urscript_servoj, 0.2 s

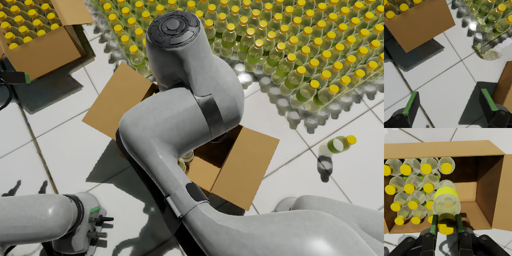R joints -13 -36 57 -128 31 103 59, 261 -13 325, -1 0 -100, -46 -89 1, 30. L joints 6 -62 7 -161 1 125 10, 343 445 370, 44 -2 -90, 3 -100 4, 90. Camera 57 -47 925, 28 3 -96, 2 -100 -3
servoj([-0.2315, -0.6369, 0.9866, -2.2303, 0.5370, 1.7982, 1.0265]) # right
rq_move(170) # right
servoj([0.0999, -1.0772, 0.1265, -2.8114, 0.0122, 2.1854, 0.1727]) # left
rq_move(2) # left

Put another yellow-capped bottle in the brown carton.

servoj([-0.2352, -0.6177, 1.0535, -2.3436, 0.5726, 1.9370, 0.9961]) # right
rq_move(254) # right
